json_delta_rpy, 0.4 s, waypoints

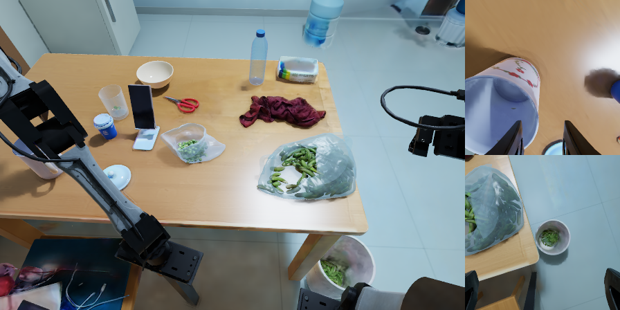R 274 -280 318, 47 -2 -88, 0 -100 2, 98. L 181 672 159, 5 14 -99, 93 -36 -1, 33. Camera -124 -6 698, 57 19 -80, 32 -95 0

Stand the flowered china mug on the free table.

{"right": {"position": {"x": 0.0, "y": 0.1, "z": 0.1}}, "left": {"position": {"x": -5.4, "y": -7.8, "z": 13.9}, "rotation": {"roll": 0.5, "pitch": -0.4, "yaw": -0.8}, "grip": 0.35}}
